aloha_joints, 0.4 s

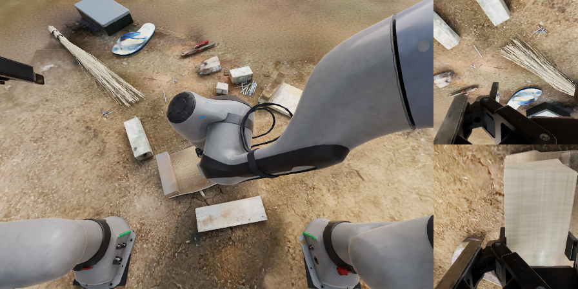R joints 7 13 50 -133 -31 129 58, 296 -16 94, 11 -25 -96, -35 90 -27, 63. L joints 5 -63 7 -159 2 126 9, 350 445 398, 49 1 -87, 0 100 1, 88. Camera 59 -4 699, 40 1 -92, 1 -100 -1
[0.082, -1.102, 0.117, -2.770, 0.027, 2.193, 0.158, 1.00, 0.121, 0.234, 0.872, -2.324, -0.550, 2.244, 1.011, 0.71]

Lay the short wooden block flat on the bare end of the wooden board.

[0.082, -1.102, 0.117, -2.770, 0.027, 2.193, 0.158, 1.00, 0.137, 0.277, 0.846, -2.326, -0.599, 2.269, 1.041, 0.26]
